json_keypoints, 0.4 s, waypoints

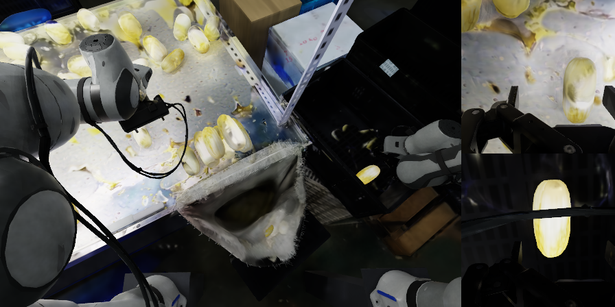R 435 -474 -86, 0 0 -100, -88 -47 0, 88. L 533 403 132, 0 0 -100, -48 88 0, 88. Camera 132 140 830, 38 -1 -92, -2 -100 0
{"right": {"points": [435.5, -473.7, 33.7, 483.0, -448.5, -86.3, 387.9, -498.8, -86.3]}, "left": {"points": [533.0, 403.2, 251.5, 507.2, 450.1, 131.4, 558.9, 355.8, 131.7]}}

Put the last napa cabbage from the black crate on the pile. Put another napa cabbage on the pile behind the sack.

{"right": {"points": [435.5, -473.8, 33.9, 482.6, -448.5, -86.2, 387.8, -498.7, -86.0]}, "left": {"points": [547.9, 466.0, 243.3, 520.8, 512.1, 123.1, 573.7, 418.4, 123.4]}}
